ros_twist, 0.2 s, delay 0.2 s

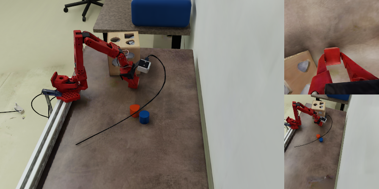R 211 100 40, 30 12 -95, -9 -98 -15, 35. Camera 341 -739 728, -8 74 -67, 99 11 -1

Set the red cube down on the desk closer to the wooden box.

twist: {linear: {x: 0.001, y: -0.003, z: 0.000}, angular: {x: 0.02, y: -0.02, z: -0.01}}
gripper: {position: 0.049}
